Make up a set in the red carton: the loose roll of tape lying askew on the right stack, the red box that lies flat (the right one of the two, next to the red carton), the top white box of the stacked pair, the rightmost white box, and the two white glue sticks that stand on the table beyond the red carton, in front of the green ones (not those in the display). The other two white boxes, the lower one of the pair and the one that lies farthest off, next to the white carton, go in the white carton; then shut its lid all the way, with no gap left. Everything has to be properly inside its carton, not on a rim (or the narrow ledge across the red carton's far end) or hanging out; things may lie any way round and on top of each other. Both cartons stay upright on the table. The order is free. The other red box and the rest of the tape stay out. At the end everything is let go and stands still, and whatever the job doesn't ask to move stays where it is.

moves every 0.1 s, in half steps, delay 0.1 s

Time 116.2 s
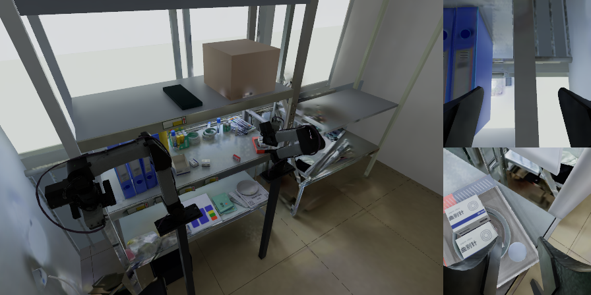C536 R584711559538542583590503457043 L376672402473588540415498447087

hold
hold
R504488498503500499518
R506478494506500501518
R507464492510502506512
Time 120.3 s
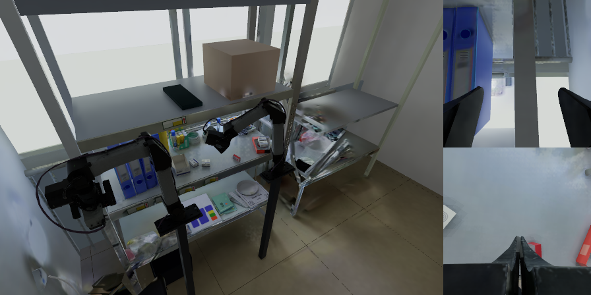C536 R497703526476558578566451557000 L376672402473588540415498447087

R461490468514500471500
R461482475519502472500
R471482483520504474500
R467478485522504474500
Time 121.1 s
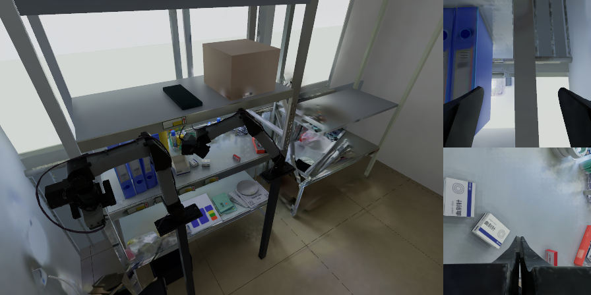C536 R473701516482554582557437553000 L376672402473588540415498447087

R469480542519516488500
R480486565510520492500
R493492591503526495500
R511498588501524491500
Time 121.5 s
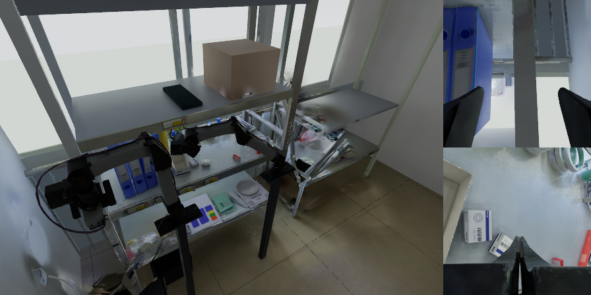C536 R462700520486551585561437548000 L376672402473588540415498447087

R519506586494522494500
R523512579489520496500
R522518578482520499500
R518514585478520506500
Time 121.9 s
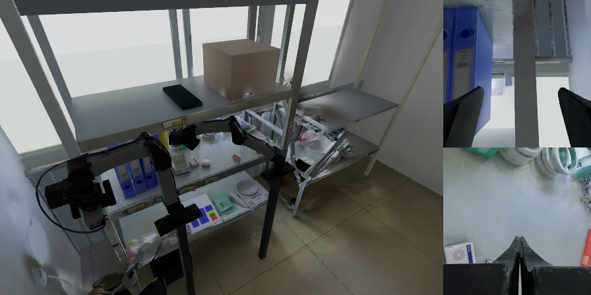C536 R462699534495553585569441541000 L376672402473588540415498447087

R516514588476520509500
R515518585476520509500
R509512556482512508500
R505512554482510510500
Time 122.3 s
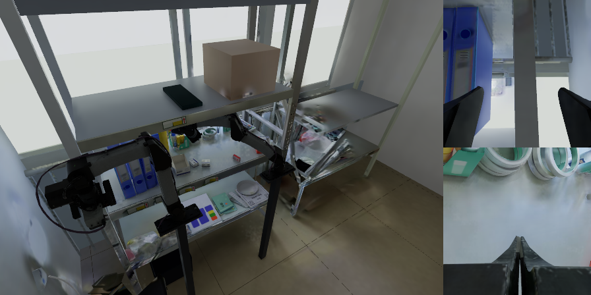C536 R464699550500560580578450537000 L376672402473588540415498447087

R511520557478510510500
R512518570476512514500
R515514557481510509500
R512508563482510515500
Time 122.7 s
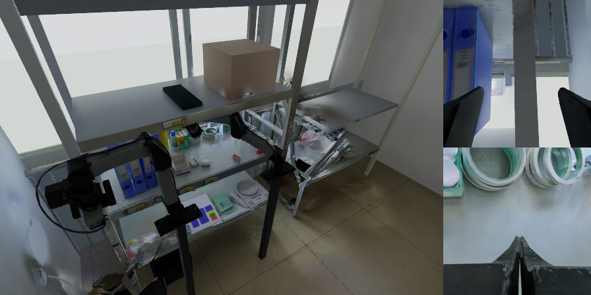C536 R465701560501567574584459536000 L376672402473588540415498447087

R506508561482510519500
R504506568479510525500
R513504577478510526500
R518502585479512527500
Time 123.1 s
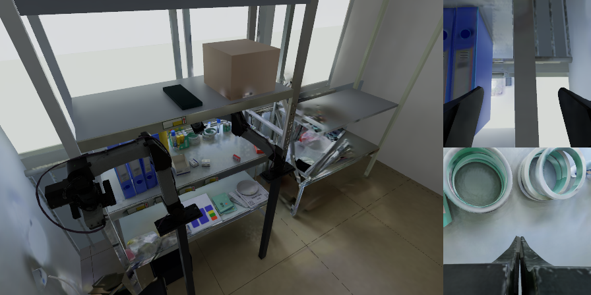C536 R467703571500573569590470532000 L376672402473588540415498447087

R520500584482510527500
R511496548486504520500
R511500541487504518500
R512496539488504521500
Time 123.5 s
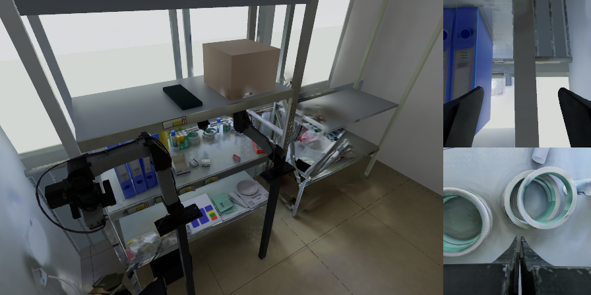C536 R471706586498577564595482526000 L376672402473588540415498447087

R515496541488504521500
R520494544489506519500
R514476536493504517500
R504472525494502518500
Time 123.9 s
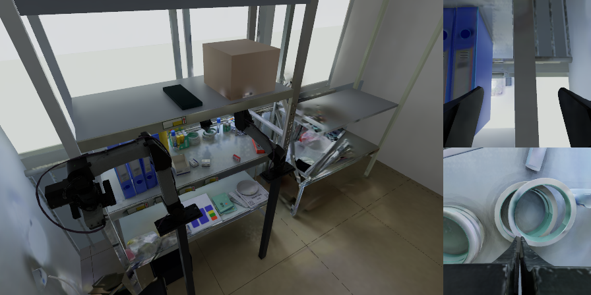C536 R475710593496580559597488523000 L376672402473588540415498447087

R498474515495500516500
R496476514495500516500
R500480516496500514500
R506482517496502514500
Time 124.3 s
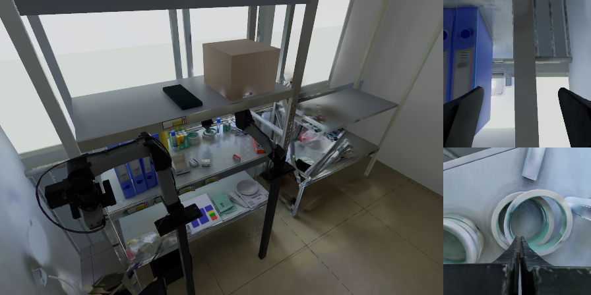C536 R475710596492581558597493522000 L376672402473588540415498447087

R507484516496502511500
R505482515496502511500
R501472514497500512500
R498472508497500512500
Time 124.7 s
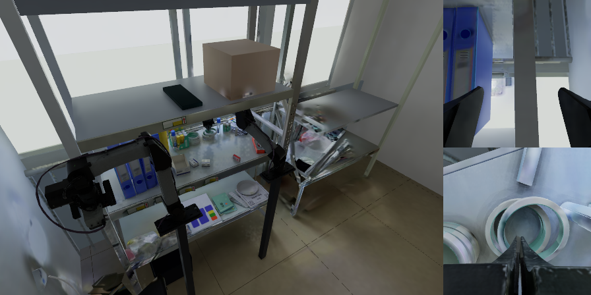C536 R476712598492582557598496521000 L376672402473588540415498447087

R497472505498500511500
R496472502499500509500
R497474501498500508500
R498474499499500506500
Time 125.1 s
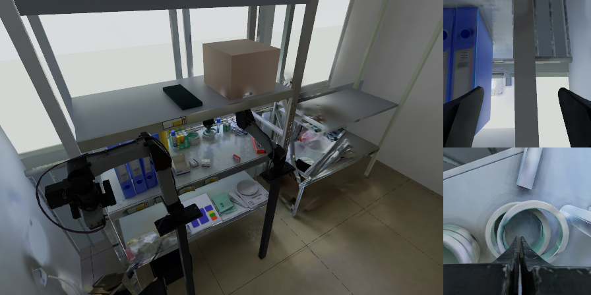C536 R476712599490582557598497520000 L376672402473588540415498447087

R498474499499500506500
R500474500499500506500
R499474502
R502474501
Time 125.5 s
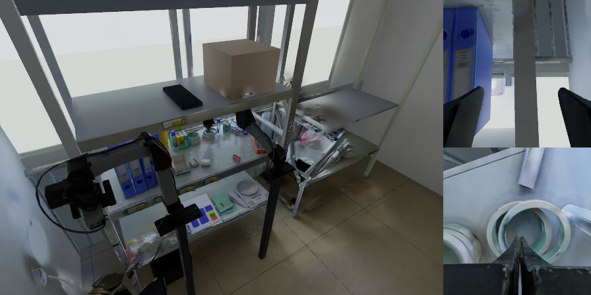C536 R476712599489582556598499521000 L376672402473588540415498447087

R500476500
R502486497
R502496497
R503504495
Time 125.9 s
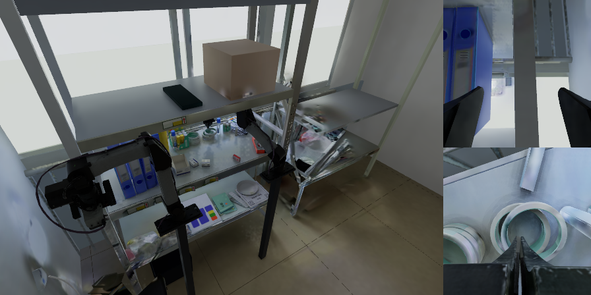C536 R476709600487582556598501521000 L376672402473588540415498447087

R502506497
R502506497
R501504498
R501504498
R501506498
R501506498
R501504498
R501504498
R494518503503500502500
R487530506506500506500
R486544504504500505500
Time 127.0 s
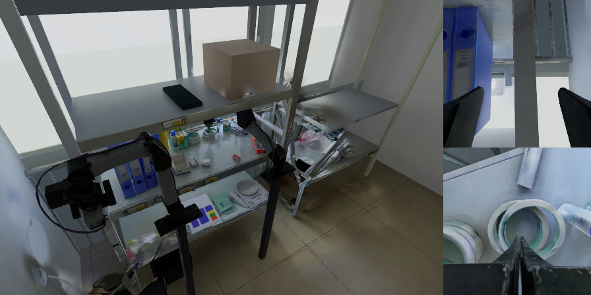C536 R477710599488583555598500521000 L376672402473588540415498447087

R486550501503500502500
R476536497
R467526492502500504500
R461518491
